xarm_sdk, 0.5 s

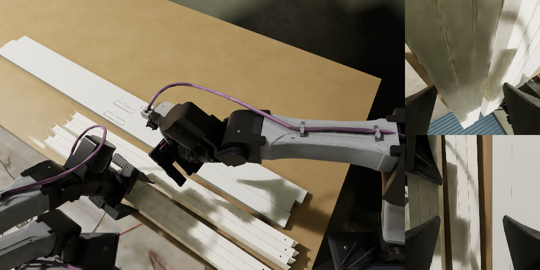R 168 113 154, 41 55 -73, 82 -57 3, 78. L 125 217 51, 30 -41 -86, 72 -49 49, 81. Camera -165 60 747, 57 0 -82, 0 -100 0
right.set_servo_cartesian([168.2, 112.9, 154.4, 177.8, -43.4, 56.8])
right.set_gripper_position(757)
left.set_servo_cartesian([125.2, 217.0, 51.1, 150.3, 8.5, 50.9])
left.set_gripper_position(791)

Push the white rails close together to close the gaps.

right.set_servo_cartesian([154.2, 86.0, 178.5, 179.4, -43.5, 57.0])
right.set_gripper_position(770)
left.set_servo_cartesian([135.1, 209.5, 50.6, 151.3, 8.8, 51.6])
